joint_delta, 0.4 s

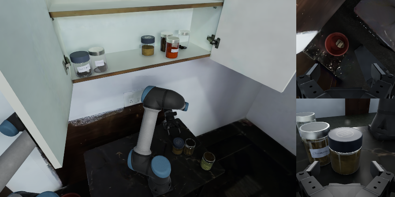R joints -221 -54 97 -66 -121 -193, 295 -552 92, -93 13 -35, 14 99 -1, 85. L joints -204 -116 115 -89 -90 17, 334 303 320, -1 0 -100, -66 -75 0, 85. Camera -432 -77 1099, 75 -26 -61, -32 -95 0

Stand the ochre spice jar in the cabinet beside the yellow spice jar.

R490498538463490495501
